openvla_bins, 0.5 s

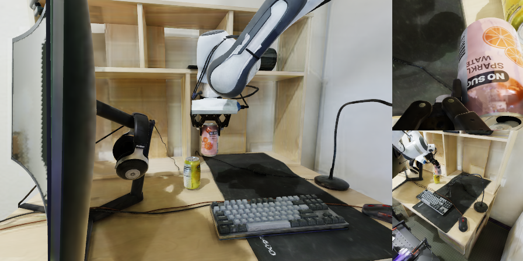R 52 10 720, 3 80 60, -100 -1 6, 63. Camera 351, 0 -99 -16

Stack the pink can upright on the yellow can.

128 128 128 128 128 128 68
